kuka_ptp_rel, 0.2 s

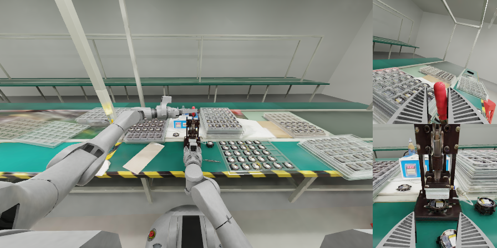R joints -79 4 -32 -110 4 -32 -37, 458 -16 71, 93 -4 -36, -4 -100 -1, 74. L joints 25 29 30 -69 -48 27 -52, 561 -24 305, 37 -93 -8, -88 -38 29, 35. Base. Camera -121 25 597, 86 0 -50, 0 -100 0

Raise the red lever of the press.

R: PTP_REL {A1 0.05, A2 -0.09, A3 -0.08, A4 0.00, A5 0.15, A6 0.00, A7 -0.08}
L: PTP_REL {A1 -3.49, A2 -3.13, A3 -0.10, A4 7.64, A5 -2.14, A6 5.11, A7 -0.72}
L: GRIP(35.2)
